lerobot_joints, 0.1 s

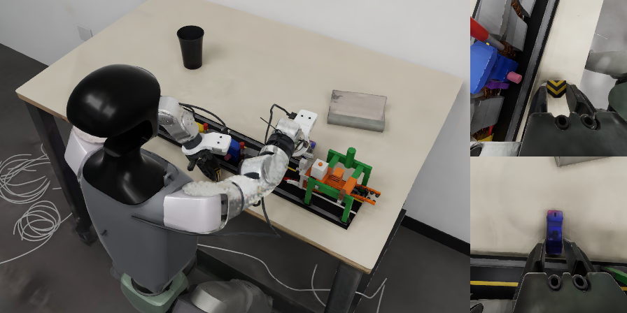R joints -68 -14 17 63 36 52 -9, 450 -125 15, 59 0 -81, 9 -99 7, 27. L joints -64 46 -67 -12 -64 60 -10, 264 21 17, 14 -44 -89, -95 -32 1, 26. Camera -354 -464 923, 56 39 -73, 57 -82 0
{"right_j1.pos": -67.5, "right_j2.pos": -13.8, "right_j3.pos": 17.3, "right_j4.pos": 62.6, "right_j5.pos": 36.1, "right_j6.pos": 51.8, "right_j7.pos": -9.0, "right_grip.pos": 31, "left_j1.pos": -63.8, "left_j2.pos": 46.4, "left_j3.pos": -66.8, "left_j4.pos": -12.2, "left_j5.pos": -64.4, "left_j6.pos": 59.8, "left_j7.pos": -10.3, "left_grip.pos": 30}

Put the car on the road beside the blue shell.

{"right_j1.pos": -64.4, "right_j2.pos": -17.1, "right_j3.pos": 14.6, "right_j4.pos": 47.2, "right_j5.pos": 40.5, "right_j6.pos": 63.3, "right_j7.pos": -15.2, "right_grip.pos": 0, "left_j1.pos": -68.0, "left_j2.pos": 48.9, "left_j3.pos": -64.5, "left_j4.pos": -13.9, "left_j5.pos": -67.6, "left_j6.pos": 65.0, "left_j7.pos": -11.9, "left_grip.pos": 0}
